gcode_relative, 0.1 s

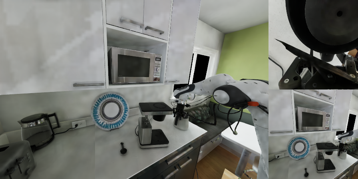R 541 -231 137, -1 22 -98, -100 1 1, 65. Camera 130 605 618, 83 -52 -21, -53 -85 2

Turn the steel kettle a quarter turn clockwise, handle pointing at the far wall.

G91 G1 X0.0 Y0.0 Z0.0 A0.0 B0.0 C0.0 S65.9
